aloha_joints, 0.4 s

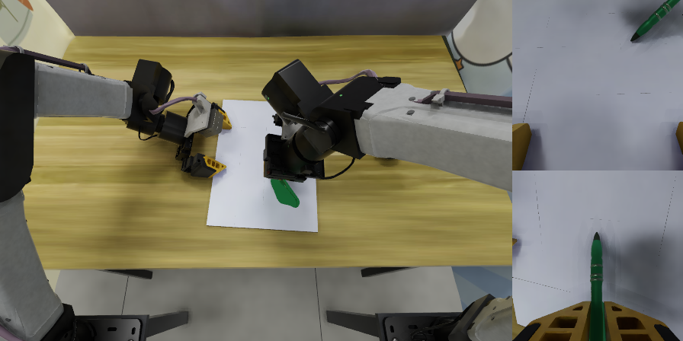R joints 39 105 70 -38 -9 42, 283 -29 53, 11 30 -95, 0 -95 -30, 7. L joints -12 126 72 -24 59 76, 364 79 13, -6 -85 -52, -100 8 -1, 94. Camera 62 14 539, 42 -1 -91, -1 -100 1
[-0.212, 2.194, 1.252, -0.414, 1.024, 1.324, 1.00, 0.686, 1.839, 1.217, -0.668, -0.154, 0.732, 0.07]

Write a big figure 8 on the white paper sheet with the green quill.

[-0.205, 2.209, 1.220, -0.405, 0.959, 1.330, 1.00, 0.637, 1.727, 1.054, -0.638, -0.160, 0.729, 0.00]
